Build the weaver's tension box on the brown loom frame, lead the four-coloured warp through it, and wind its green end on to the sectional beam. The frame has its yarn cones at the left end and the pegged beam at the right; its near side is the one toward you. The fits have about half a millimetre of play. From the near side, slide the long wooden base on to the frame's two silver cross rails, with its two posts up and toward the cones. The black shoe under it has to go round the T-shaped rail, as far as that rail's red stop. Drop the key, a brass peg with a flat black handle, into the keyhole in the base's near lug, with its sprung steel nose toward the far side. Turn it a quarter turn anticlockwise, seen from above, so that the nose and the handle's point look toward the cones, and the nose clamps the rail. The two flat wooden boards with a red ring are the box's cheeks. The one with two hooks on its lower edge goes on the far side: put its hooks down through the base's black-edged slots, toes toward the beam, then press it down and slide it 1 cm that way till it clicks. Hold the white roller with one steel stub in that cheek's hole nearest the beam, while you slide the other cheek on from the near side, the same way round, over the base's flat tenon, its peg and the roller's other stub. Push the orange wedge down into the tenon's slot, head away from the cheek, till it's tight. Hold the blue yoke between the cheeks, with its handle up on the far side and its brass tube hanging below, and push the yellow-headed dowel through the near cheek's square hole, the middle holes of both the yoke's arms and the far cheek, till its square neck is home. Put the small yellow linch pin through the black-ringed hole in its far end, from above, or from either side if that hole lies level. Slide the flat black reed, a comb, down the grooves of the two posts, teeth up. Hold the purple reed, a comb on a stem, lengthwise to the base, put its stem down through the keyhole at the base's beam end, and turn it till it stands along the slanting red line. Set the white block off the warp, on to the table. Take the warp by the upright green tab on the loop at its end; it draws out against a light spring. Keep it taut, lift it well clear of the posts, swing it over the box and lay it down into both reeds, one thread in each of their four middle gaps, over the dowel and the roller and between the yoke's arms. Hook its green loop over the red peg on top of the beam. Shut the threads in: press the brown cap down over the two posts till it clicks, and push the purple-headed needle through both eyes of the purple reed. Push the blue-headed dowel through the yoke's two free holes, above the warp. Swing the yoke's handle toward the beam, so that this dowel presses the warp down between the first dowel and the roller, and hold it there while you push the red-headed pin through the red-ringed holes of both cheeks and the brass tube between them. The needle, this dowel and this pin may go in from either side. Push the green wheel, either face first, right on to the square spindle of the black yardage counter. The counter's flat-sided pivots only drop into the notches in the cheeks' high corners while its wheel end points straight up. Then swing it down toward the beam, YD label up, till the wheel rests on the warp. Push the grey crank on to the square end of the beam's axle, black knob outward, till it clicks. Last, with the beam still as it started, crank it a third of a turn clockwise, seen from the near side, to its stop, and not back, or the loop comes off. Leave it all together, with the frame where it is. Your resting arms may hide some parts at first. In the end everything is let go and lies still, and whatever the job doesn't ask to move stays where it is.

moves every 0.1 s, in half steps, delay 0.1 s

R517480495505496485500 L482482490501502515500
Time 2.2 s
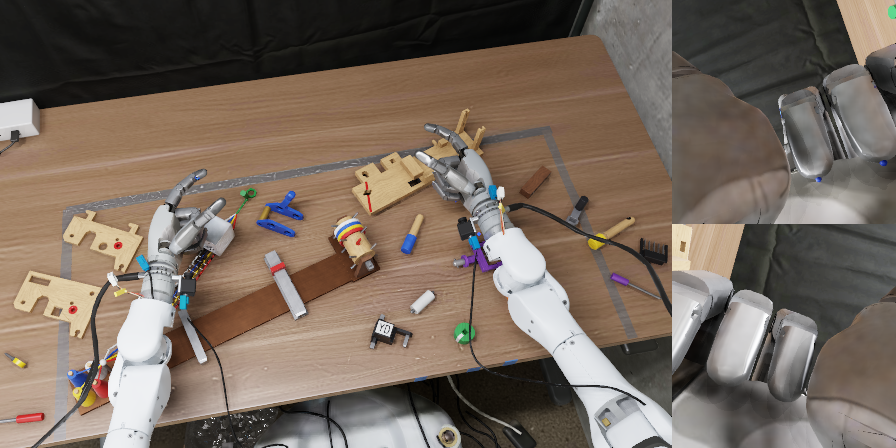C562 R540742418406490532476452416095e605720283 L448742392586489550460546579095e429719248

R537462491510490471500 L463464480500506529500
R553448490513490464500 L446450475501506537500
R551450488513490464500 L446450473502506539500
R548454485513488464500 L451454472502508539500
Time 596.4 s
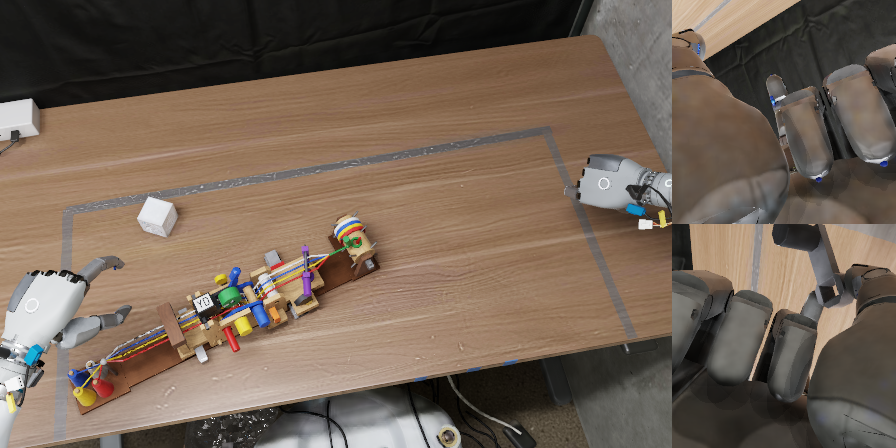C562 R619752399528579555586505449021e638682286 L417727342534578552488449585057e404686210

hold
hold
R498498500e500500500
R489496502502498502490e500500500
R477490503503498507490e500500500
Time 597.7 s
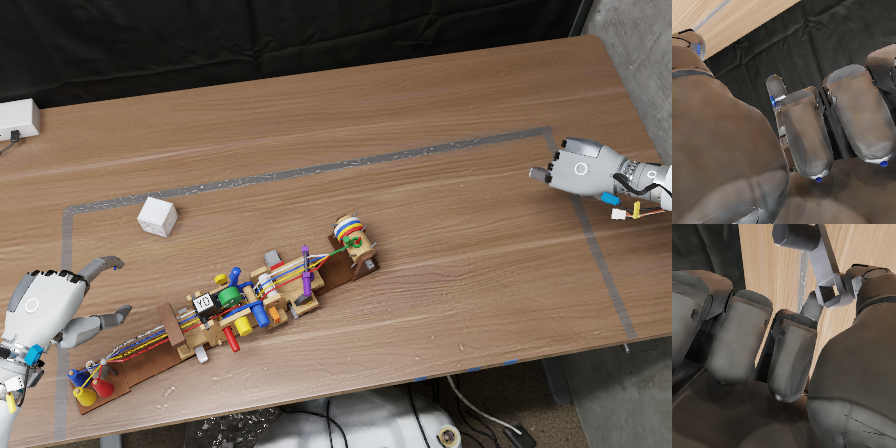C562 R593738402500579562583534456021e638683286 L417727342534578552488449585057e404686210

R410430502509494537490e498506498
R409424498509494538490e498508498
R413416497506494540490e498508498
R417408495506494542490e496508499
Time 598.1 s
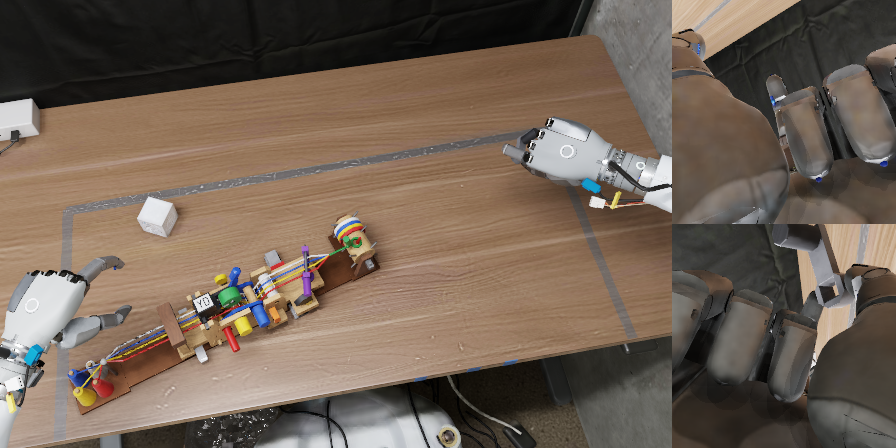C562 R575722402477572566571559461021e638684286 L417727342534578552488449585057e404686210

R423396497507496544490e496508497
R432388494507498548490e498510498
R442388492504498550490e496510497
R454386495502498549490e496510499
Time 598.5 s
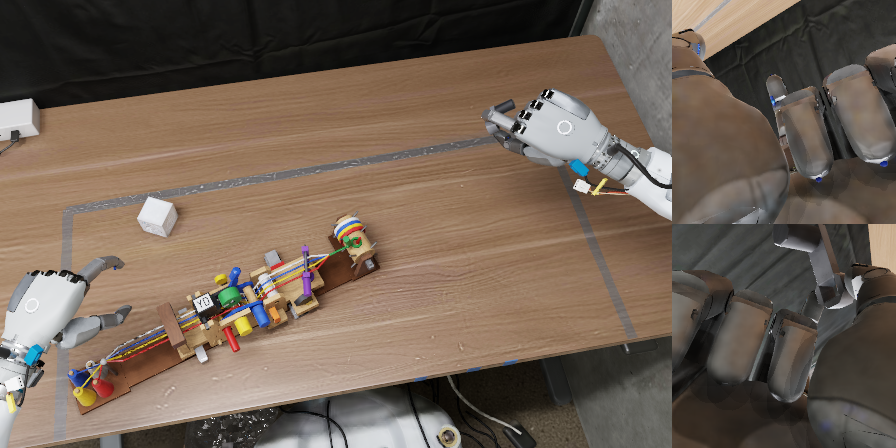C562 R561698402453556568547581465021e637686285 L417727342534578552488449585057e404686210

R468382496500500551490e496508499
R480382498499502553490e496510497
R494388501497502555490e496510497
R507396504493502556490e496510499
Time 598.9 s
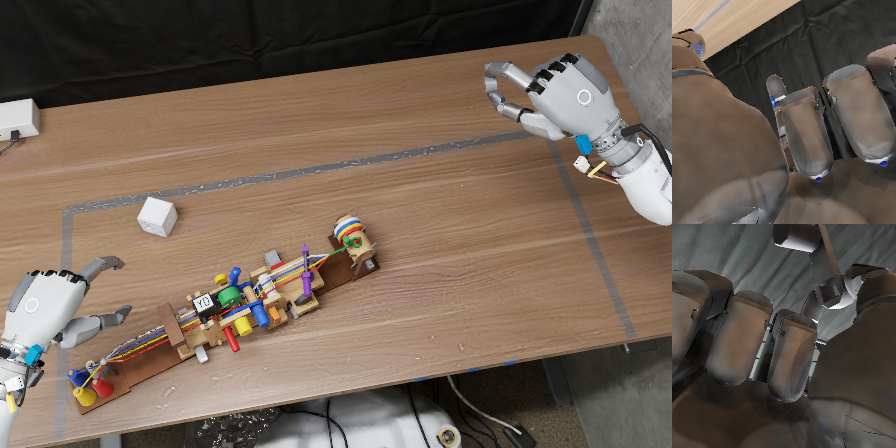C562 R557672402435534568511593464021e637687285 L417727342534578552488449585057e404686210

R520404510491504555490e496510497
R532414515489506555490e496510497
R539430518485506554490e496510497
R547446522483504554490e496510497
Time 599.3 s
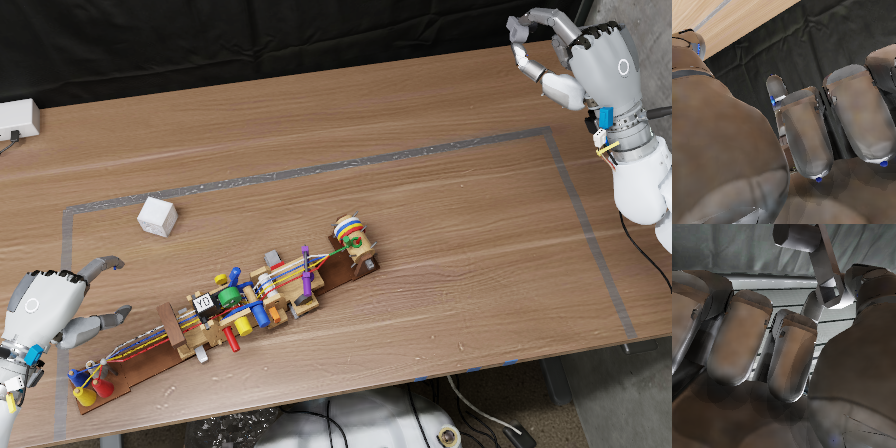C562 R565652405428512569472586456021e636689284 L417727342534578552488449585057e404686210

R554462527479504553490e496512497
R556480534475506552490e497512495
R556496536473506552490e497512495
R552514537472506549490e497510495
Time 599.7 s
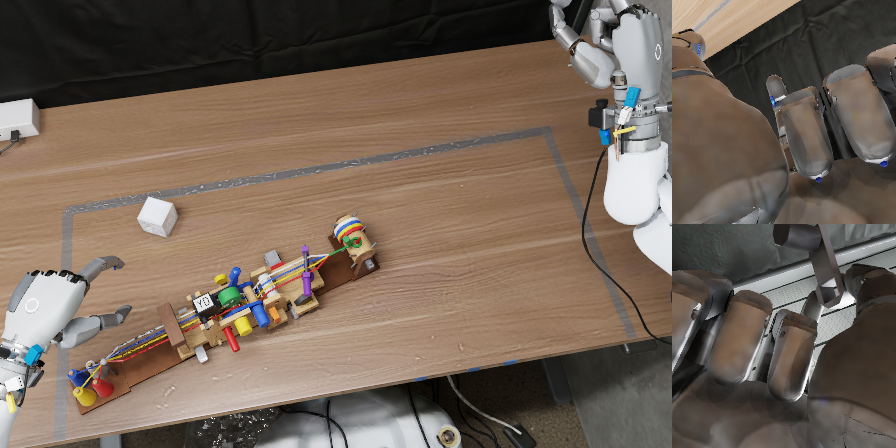C562 R578646412430495571440559446021e635691284 L417727342534578552488449585057e404686210

R545536538468504547490e497510495
R538554536464502546490e497512495
R530568535462502545490e495512495
R518582530461500543490e495510495
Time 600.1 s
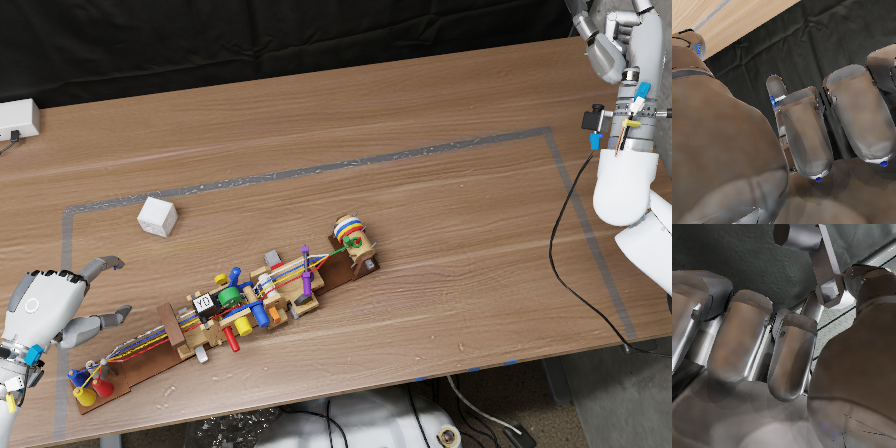C562 R587656420435490575425520437021e635693283 L417727342534578552488449585057e404686210

R505592526459498539490e497510495
R492602517458496536490e497510495
R480608508458494536490e495510495
R465614499458494534490e495510497
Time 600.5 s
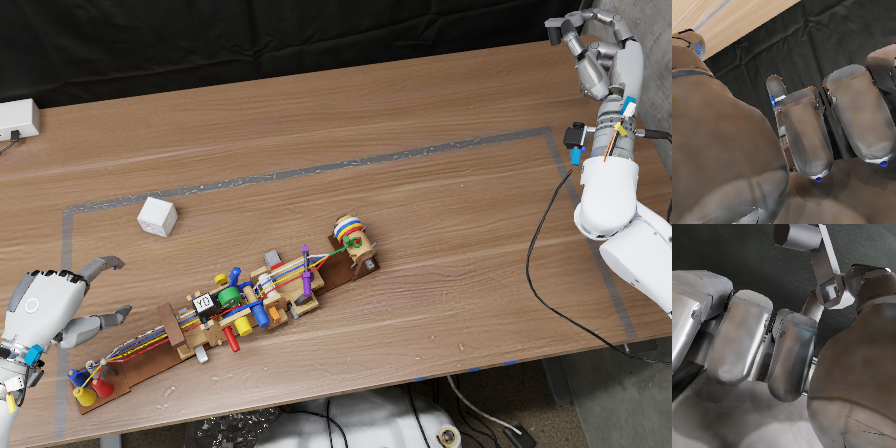C562 R587676425435494576427478436021e634695282 L417727342534578552488449585057e404686210

R453616490457492532490e495510497
R441614480455488530490e495510497
R433608470458486528490e497510495
R428602461460486525490e497508495
